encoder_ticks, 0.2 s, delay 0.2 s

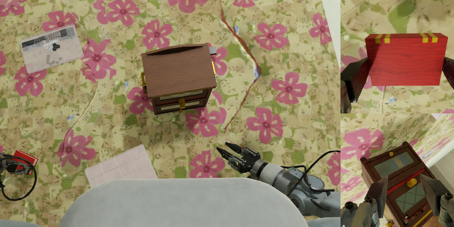R joints -65 22 -40 97 -107 -25 12, 256 -173 156, 57 66 -49, -43 74 51, 44. L joints 29 -8 66 -82 114 -14 -17, 226 510 85, 11 -17 -98, 43 90 -11, 79. Camera 97 6 1200, 26 0 -97, -2 -100 0
1305,2294,1588,3154,825,1760,2189,44,2378,1962,2801,1121,3341,1884,1855,79

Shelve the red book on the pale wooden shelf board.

1289,2297,1608,3154,823,1764,2190,45,2382,1967,2792,1048,3255,1874,1914,39
